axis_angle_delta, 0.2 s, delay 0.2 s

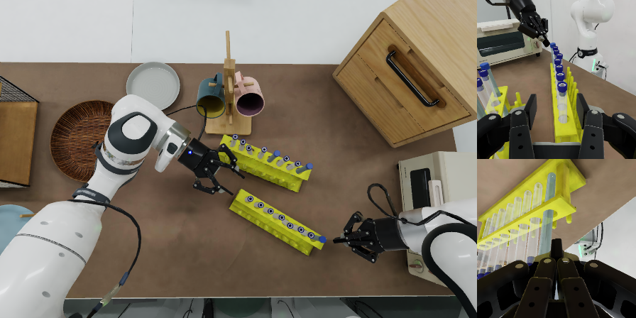R 362 -249 164, -20 64 -75, -95 -32 -2, 0. L 513 26 182, -55 -80 -25, -82 57 -4, 50. Camera 464 36 897, 16 -3 -99, -1 -100 2

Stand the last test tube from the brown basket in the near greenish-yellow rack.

right position: -0.7 -0.9 1.3; rotation: -0.62 0.78 0.08 1.4; gripper: 0.0
left position: -0.4 0.7 1.8; rotation: -0.10 0.73 -0.67 2.9; gripper: 5.0
